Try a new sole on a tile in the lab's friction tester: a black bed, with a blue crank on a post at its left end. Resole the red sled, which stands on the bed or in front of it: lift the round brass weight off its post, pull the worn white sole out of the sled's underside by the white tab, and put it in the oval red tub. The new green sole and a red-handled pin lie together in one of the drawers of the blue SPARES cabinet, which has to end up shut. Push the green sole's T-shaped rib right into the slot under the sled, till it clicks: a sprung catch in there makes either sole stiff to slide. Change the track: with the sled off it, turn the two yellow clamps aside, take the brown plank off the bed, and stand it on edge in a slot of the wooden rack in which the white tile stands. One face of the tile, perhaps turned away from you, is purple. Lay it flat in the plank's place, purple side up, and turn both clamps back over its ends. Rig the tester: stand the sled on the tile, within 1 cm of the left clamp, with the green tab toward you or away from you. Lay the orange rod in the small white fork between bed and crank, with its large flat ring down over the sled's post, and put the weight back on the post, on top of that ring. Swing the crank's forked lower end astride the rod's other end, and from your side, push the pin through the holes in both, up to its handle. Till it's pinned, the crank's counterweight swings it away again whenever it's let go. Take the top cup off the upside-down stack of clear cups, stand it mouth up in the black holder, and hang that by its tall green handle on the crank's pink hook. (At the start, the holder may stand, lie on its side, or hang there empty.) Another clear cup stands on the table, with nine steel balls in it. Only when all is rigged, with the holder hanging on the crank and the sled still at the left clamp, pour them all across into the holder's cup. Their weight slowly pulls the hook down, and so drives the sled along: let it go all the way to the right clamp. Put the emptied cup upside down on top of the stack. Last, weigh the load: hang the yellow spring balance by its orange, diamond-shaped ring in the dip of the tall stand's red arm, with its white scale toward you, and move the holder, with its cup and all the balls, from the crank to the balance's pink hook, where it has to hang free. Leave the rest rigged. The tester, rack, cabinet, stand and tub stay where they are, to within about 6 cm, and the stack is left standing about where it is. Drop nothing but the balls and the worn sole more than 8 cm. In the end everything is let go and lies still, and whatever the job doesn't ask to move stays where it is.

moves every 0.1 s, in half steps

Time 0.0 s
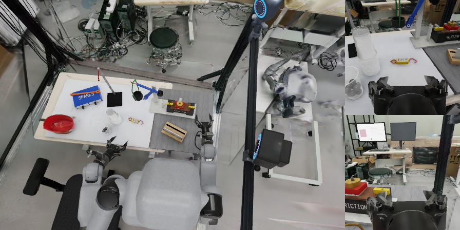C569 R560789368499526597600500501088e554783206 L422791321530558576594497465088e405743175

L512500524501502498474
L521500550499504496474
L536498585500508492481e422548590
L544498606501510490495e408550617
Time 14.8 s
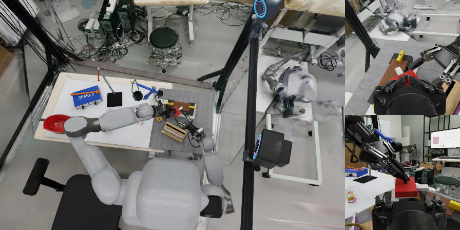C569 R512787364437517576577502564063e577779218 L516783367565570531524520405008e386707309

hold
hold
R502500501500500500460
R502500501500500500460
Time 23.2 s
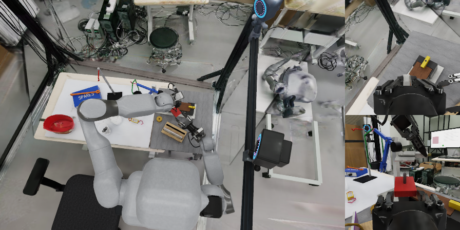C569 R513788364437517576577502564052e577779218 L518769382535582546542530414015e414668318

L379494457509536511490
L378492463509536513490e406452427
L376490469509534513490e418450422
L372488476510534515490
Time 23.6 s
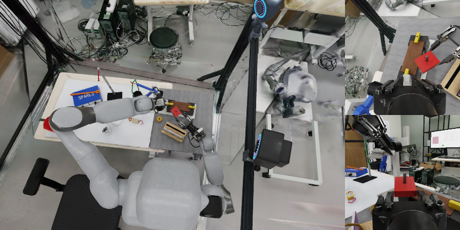C569 R513788364437517576577502564052e577779218 L493768375539582541514539409015e395661305

L371488480510534515490
L374486483510534515490
L375486487510532515490
L374486489510532515490e421522419
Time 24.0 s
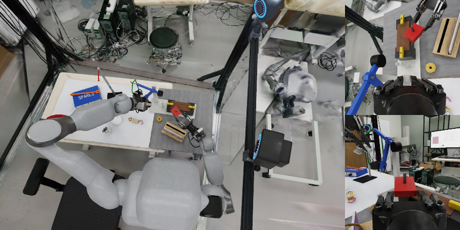C569 R513788364437517576577502564052e577779218 L468766371540584537485545412015e381658289

L373488493512532516490e421538419
L375488500513530514490
L376492504514528516490
L373494509516528517490
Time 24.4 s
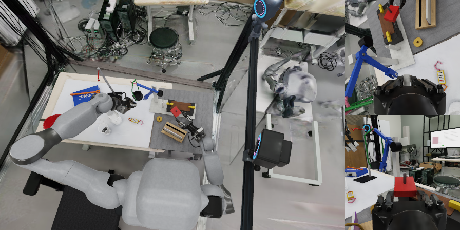C569 R513788364437517576577502564052e577779218 L443765370537586535459549424015e368666274

L374498512518528518490e446568433
L372502517520526518490e448582435
L379504524522524517490
L380506528524524517490
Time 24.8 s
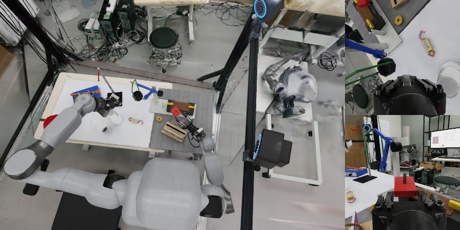C569 R513788364437517576577502564052e577779218 L417767373532586540437551442015e359679262

L382512528524524517490
L381514530524522519490
L380516532524522519490e485570466
L380516532524522517490e489562472
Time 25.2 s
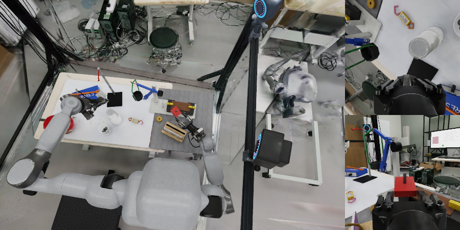C569 R513788364437517576577502564052e577779218 L393770380528582550420549465015e355691255

L377520529522522517490
L376522525522522519490
L373522516517520520490
L372528505513520518490
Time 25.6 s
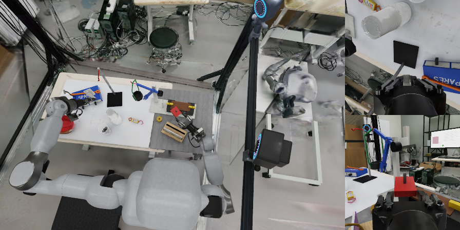C569 R513788364437517576577502564052e577779218 L369773385527578557409540488015e355695253

L372530490507518521490
L369530477502516523490e502498509
L377528465497516524490e500502506
L382528456493514523490
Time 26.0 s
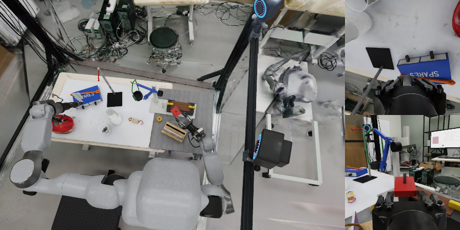C569 R513788364437517576577502564052e577779218 L344779379521581554403525501015e355694255

L389528443485510523490
L392526434481508524490
L401524426479508523490
L404522422479506523490
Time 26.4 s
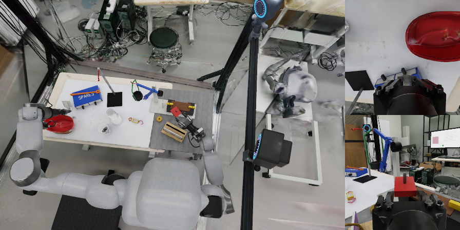C569 R513788364437517576577502564052e577779218 L323785365510591541400508506015e355693256

L407522424479506523490
L407526424479506523490
L409536432483504516490
L412542444488504511490
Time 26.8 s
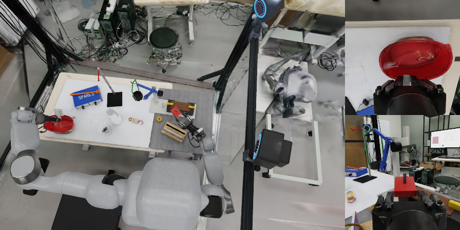C569 R513788364437517576577502564052e577779218 L305791352499596530401496511015e356692258

L423546451491500508490e509496542
L441544460493498504490
L470524481
L488508492
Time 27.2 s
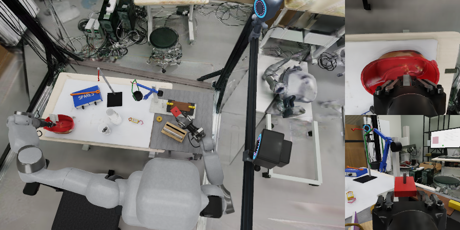C569 R513788364437517576577502564052e577779218 L295797345496597526401493510015e357691265

hold
L503498503
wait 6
L509512496
L517522490
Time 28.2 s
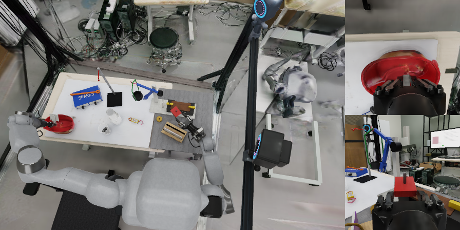C569 R513788364437517576577502564052e577779218 L296798345496597526401493511015e357692264

L521526485
L520526487
L514516496
L505506497
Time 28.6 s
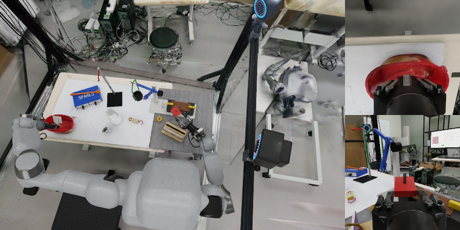C569 R513788364437517576577502564052e577779218 L299802343497597526401494511015e356693260

hold
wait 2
L499502498500500500514
L499502498500500500513
L498502499500500500512
